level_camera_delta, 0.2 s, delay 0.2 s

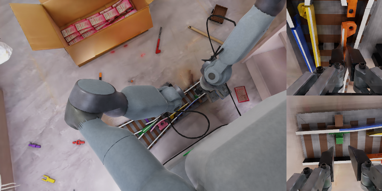R 278 1016 274, -1 100 0, -80 0 -60, 24. L 155 1048 226, 20 97 15, -62 0 79, 6. Camera 1089, 0 97 25, 100 0 0

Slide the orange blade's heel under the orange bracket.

R500500500500500500501 L499512499500500500494
